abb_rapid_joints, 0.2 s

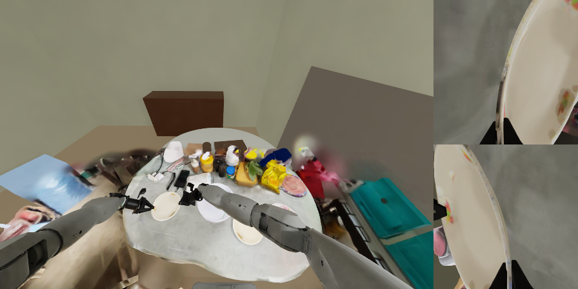R joints -43 -2 79 52 -118 -37 -11, 514 300 78, -5 77 -63, 5 -63 -77, 3. L joints 37 61 -75 -52 79 48 60, 485 475 70, 7 -77 -63, 5 -63 77, 4. Torso joints -143. Base. Camera 155 59 880, 77 1 -64, 1 -100 0
T_ROB_R: MoveAbsJ [-42.8,-2.0,79.3,52.0,-117.9,-36.7,-11.0], vmax, fine, tool0;
T_ROB_R: g_MoveTo 3.3;
T_ROB_L: MoveAbsJ [36.6,60.7,-75.2,-51.9,79.2,48.1,59.6], vmax, fine, tool0;
T_ROB_L: g_MoveTo 4.3;
Set_torso [-142.6];
Set_base [0.0,0.0,0.0];

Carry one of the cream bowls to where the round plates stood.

T_ROB_R: MoveAbsJ [-42.3,-0.7,80.2,48.6,-116.8,-36.7,-8.4], vmax, fine, tool0;
T_ROB_R: g_MoveTo 0.0;
T_ROB_L: MoveAbsJ [36.8,58.4,-76.6,-48.2,77.7,47.2,61.5], vmax, fine, tool0;
T_ROB_L: g_MoveTo 0.0;
